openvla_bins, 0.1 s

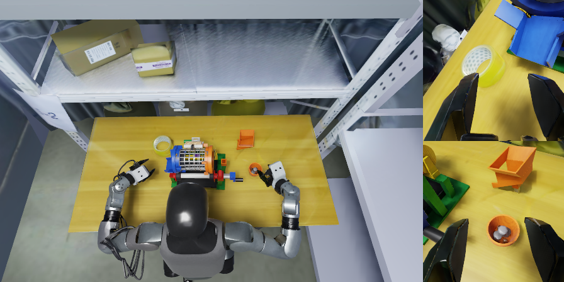R 225 120 1003, -41 -45 80, 90 -37 25, 49. L -271 108 1039, 55 -42 72, 50 86 12, 45. Camera 1116, 2 -46 -89

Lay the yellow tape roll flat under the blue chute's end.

128 128 128 128 128 128 157 124 125 130 124 125 114 143
